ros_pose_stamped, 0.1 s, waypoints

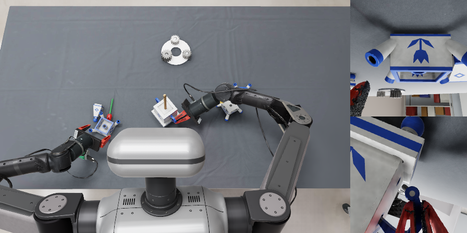R 361 -50 70, -27 75 -60, -71 -58 -40, 7. L 320 268 73, 60 -31 -74, 47 88 1, 89. Camera 30 -19 1142, 31 -2 -95, -3 -100 1
right_pose: {position: {x: 0.3606, y: -0.0499, z: 0.0699}, orientation: {x: -0.841, y: 0.303, z: 0.287, w: 0.344}}
right_gripper: {position: 0.0067}
left_pose: {position: {x: 0.3198, y: 0.2681, z: 0.0729}, orientation: {x: 0.226, y: 0.905, z: -0.082, w: 0.351}}
left_gripper: {position: 0.0886}

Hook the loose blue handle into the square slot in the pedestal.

right_pose: {position: {x: 0.3585, y: -0.0559, z: 0.0646}, orientation: {x: -0.839, y: 0.295, z: 0.274, w: 0.367}}
right_gripper: {position: 0.0000}
left_pose: {position: {x: 0.3199, y: 0.2683, z: 0.0730}, orientation: {x: 0.222, y: 0.905, z: -0.088, w: 0.353}}
left_gripper: {position: 0.0875}
